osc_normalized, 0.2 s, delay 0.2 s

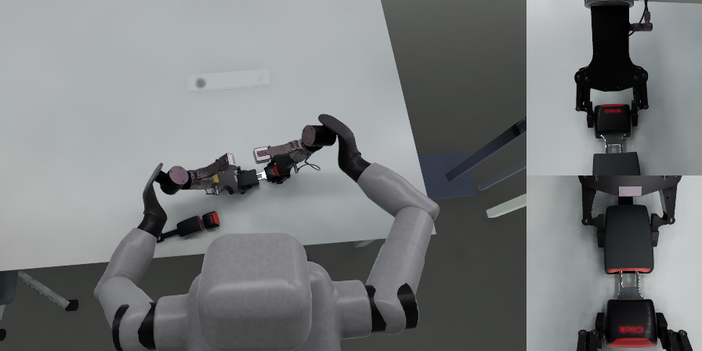R 430 -64 23, -8 50 -86, 99 16 0, 53. L 411 36 19, 14 -78 -61, -99 -17 0, 49. Camera 25 -13 1211, 32 -1 -95, -8 -100 -1

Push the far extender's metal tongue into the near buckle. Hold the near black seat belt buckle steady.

[-0.010, 0.050, -0.001, 0.000, 0.000, 0.000, -0.12, 0.002, 0.001, 0.000, 0.000, 0.000, 0.000, -0.01]
